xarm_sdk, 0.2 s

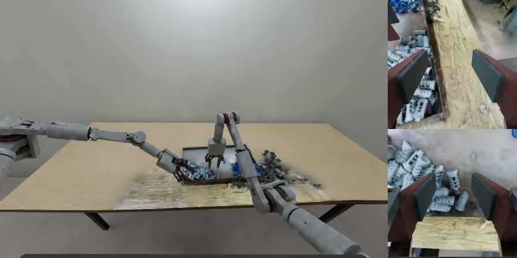R 602 -116 58, 0 0 -100, 10 -99 -1, 42. L 502 7 102, -11 -76 -64, -99 15 -1, 51. Base. Head 0 36. Camera 109 0 679, 81 0 -59, 0 -100 0
right.set_servo_cartesian([602.4, -115.7, 58.0, -179.7, 0.2, 5.9])
right.set_gripper_position(461)
left.set_servo_cartesian([502.3, 6.6, 102.2, -179.5, -50.0, -99.2])
left.set_gripper_position(559)
base.move(0.0, 0.0, 0.0)
head.move(0.0, 36.0)

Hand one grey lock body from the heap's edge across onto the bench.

right.set_servo_cartesian([611.8, -112.1, 51.9, -179.8, 0.1, -1.1])
right.set_gripper_position(351)
left.set_servo_cartesian([502.3, 6.8, 102.3, -179.6, -49.9, -99.2])
left.set_gripper_position(546)
head.move(0.0, 35.9)
